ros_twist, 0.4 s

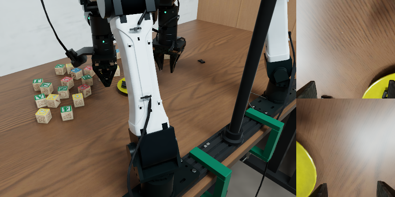R 283 -54 92, -3 -1 -100, -91 -40 3, 38. L 354 129 88, -4 1 -100, 84 -55 -4, 54. Camera -212 458 456, 62 -54 -56, -65 -76 0

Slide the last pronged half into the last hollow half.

right_twist: {linear: {x: -0.022, y: 0.117, z: -0.004}, angular: {x: 0.00, y: 0.00, z: 0.27}}
right_gripper: {position: 0.037}
left_twist: {linear: {x: -0.046, y: 0.095, z: 0.000}, angular: {x: 0.00, y: -0.01, z: 0.20}}
left_gripper: {position: 0.054}
